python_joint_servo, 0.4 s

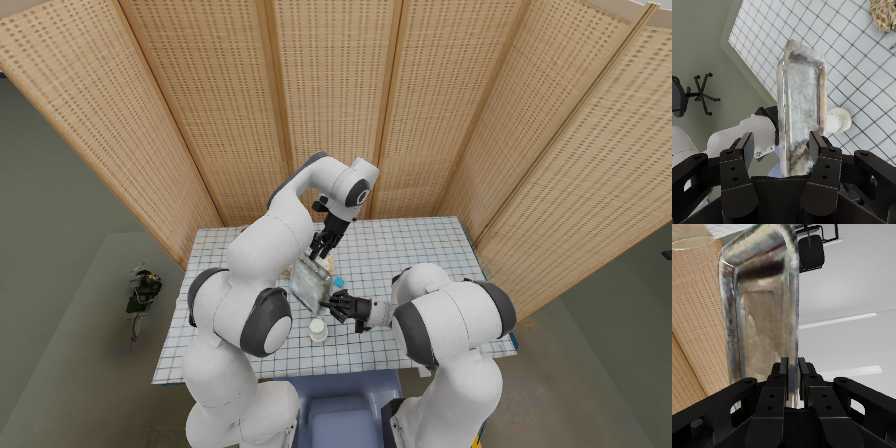R joints 55 11 -42 -162 115 76 -21, 326 65 244, 15 97 18, -97 11 21, 8. L joints 12 14 -45 -92 17 63 -124, 418 83 393, -44 45 -78, 55 -55 -63, 50. Camera -69 43 1153, 63 -2 -78, -1 -100 1
right.servo_j([0.954, 0.196, -0.733, -2.825, 2.005, 1.334, -0.359])
right.gripper.move(0.008)
left.servo_j([0.206, 0.239, -0.789, -1.604, 0.301, 1.102, -2.159])
left.gripper.move(0.050)

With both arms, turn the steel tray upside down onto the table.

right.servo_j([0.925, 0.202, -0.751, -2.845, 1.970, 1.327, -0.282])
right.gripper.move(0.000)
left.servo_j([0.218, 0.197, -0.788, -1.490, 0.267, 1.064, -2.117])
left.gripper.move(0.054)
